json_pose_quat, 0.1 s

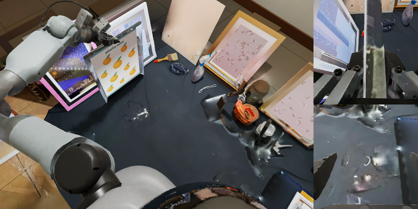R 303 -212 265, 81 11 -58, 15 -99 2, 92. L 392 722 489, 70 5 -71, 3 -100 -5, 22. Camera 79 64 1224, 28 32 -90, 75 -66 0
{"right": {"position": [0.303, -0.212, 0.265], "rotation": [0.027, -0.885, -0.069, -0.460], "gripper": 0.092}, "left": {"position": [0.392, 0.722, 0.489], "rotation": [0.026, -0.924, -0.003, -0.381], "gripper": 0.022}}

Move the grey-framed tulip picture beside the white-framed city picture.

{"left": {"position": [0.431, 0.723, 0.488], "rotation": [0.022, -0.923, -0.008, -0.383], "gripper": 0.000}}
